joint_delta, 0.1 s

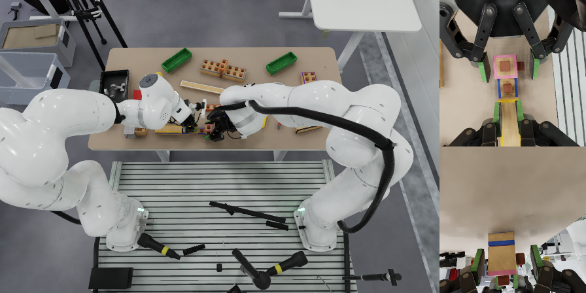R joints 23 9 28 -137 94 157 56, 340 62 27, 1 71 -71, -100 3 1, 61. L joints -63 -13 28 -154 -22 152 75, 347 117 47, -2 -35 -94, -100 2 1, 19. Camera -192 -1 1043, 41 1 -91, 0 -100 -1

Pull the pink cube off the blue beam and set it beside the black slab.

R510496500499419522585499 L483492523491450510551501
